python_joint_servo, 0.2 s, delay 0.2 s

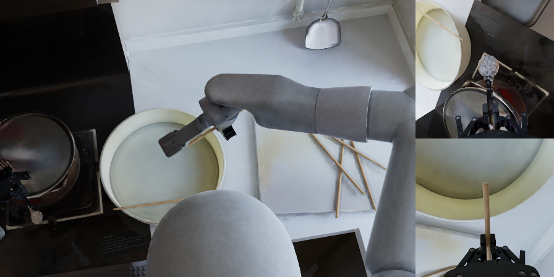R joints 100 24 -112 -94 16 42 57, 475 -65 131, 28 -1 -96, 87 43 25, 5. L joints -131 84 134 -92 -17 -57 -72, 352 363 209, 8 -47 -88, -48 76 -45, 7. Camera -37 40 1196, 41 -6 -91, -15 -99 0
right.servo_j([1.746, 0.426, -1.948, -1.635, 0.274, 0.735, 0.994])
right.gripper.move(0.005)
left.servo_j([-2.291, 1.468, 2.344, -1.613, -0.290, -0.993, -1.249])
left.gripper.move(0.007)

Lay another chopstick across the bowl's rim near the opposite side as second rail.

right.servo_j([1.660, 0.236, -1.856, -1.489, 0.327, 0.953, 0.922])
right.gripper.move(0.000)
left.gripper.move(0.000)
